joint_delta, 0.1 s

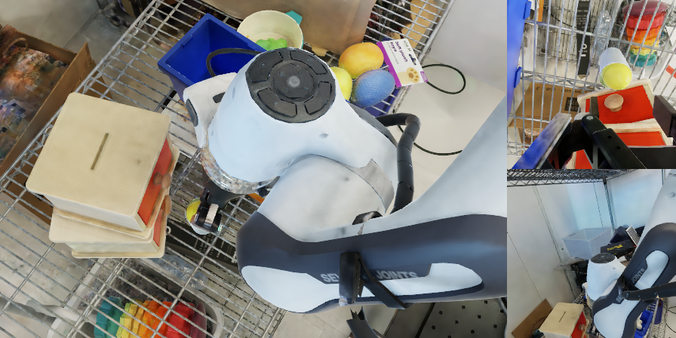R joints 16 28 -5 -119 11 163 -16, 641 128 160, 26 8 -96, -32 95 0, 56. Camera 453 290 823, 23 -32 -92, -81 -58 0

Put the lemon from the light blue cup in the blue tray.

R504562495576489437501501
